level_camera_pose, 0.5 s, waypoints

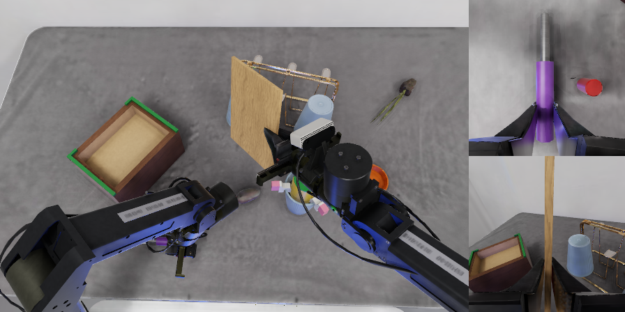R 49 591 335, -58 26 78, 82 24 53, 6. L -145 841 207, -31 95 2, 7 0 100, 18. Camera 864, -2 90 44, 100 3 0
R512648334442526578582524553006 L464710302469595502507500600018

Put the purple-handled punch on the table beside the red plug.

R512648334443526578582524552000 L462711302467594503508499600000
